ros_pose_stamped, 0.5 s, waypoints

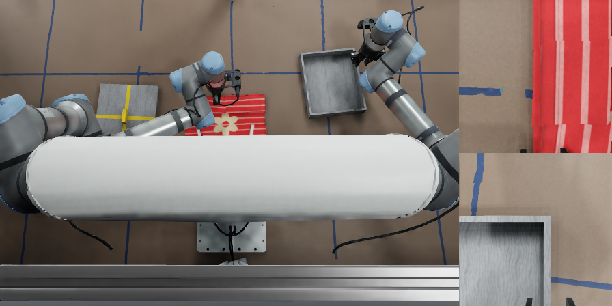R 595 -529 92, 0 0 -100, 10 -100 0, 36. L 486 56 23, -1 -1 -100, -100 -3 1, 37. Camera -155 -6 1602, 25 1 -97, -1 -100 -1
right_pose: {position: {x: 0.5951, y: -0.5288, z: 0.0919}, orientation: {x: 0.999, y: 0.049, z: -0.001, w: 0.001}}
right_gripper: {position: 0.0363}
left_pose: {position: {x: 0.4856, y: 0.0559, z: 0.0228}, orientation: {x: 0.719, y: -0.695, z: 0.000, w: 0.007}}
left_gripper: {position: 0.0368}

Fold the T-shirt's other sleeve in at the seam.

right_pose: {position: {x: 0.5951, y: -0.5289, z: 0.0920}, orientation: {x: 0.999, y: 0.049, z: 0.000, w: 0.000}}
right_gripper: {position: 0.0357}
left_pose: {position: {x: 0.4852, y: 0.0569, z: 0.0290}, orientation: {x: 0.719, y: -0.695, z: -0.001, w: 0.006}}
left_gripper: {position: 0.0367}
